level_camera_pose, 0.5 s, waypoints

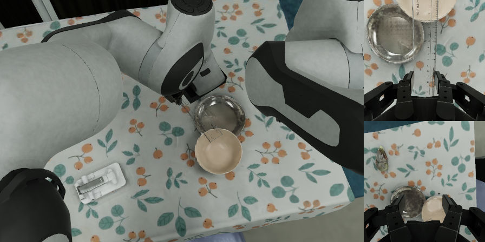R 210 646 330, 0 100 0, 4 0 -100, 61. L 8 747 404, -2 100 1, -83 -1 -56, 34. Camera 866, 0 91 41, 100 0 0
R553662332500600500504500400061 L502687351498600501417499444034

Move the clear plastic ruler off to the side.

R562684361501600499499500400061 L471690344500600500417500444000
